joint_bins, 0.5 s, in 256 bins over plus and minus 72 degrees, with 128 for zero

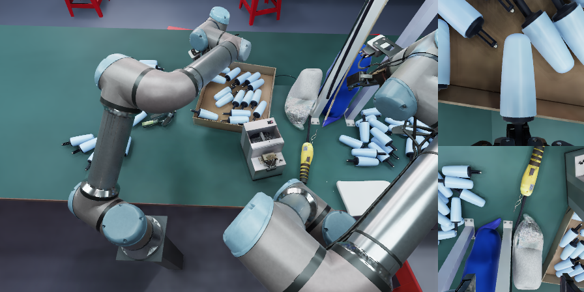R joints 46 -126 110 -95 -71 -41, 378 -379 429, 48 0 -88, -2 100 -1, 88. L joints 62 -45 60 -98 -78 242, 746 137 110, 0 25 -97, -100 -1 0, 10. Camera -169 36 988, 50 1 -86, 4 -100 0

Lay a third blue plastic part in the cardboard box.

128 128 128 128 128 128 255 128 130 130 125 128 128 0
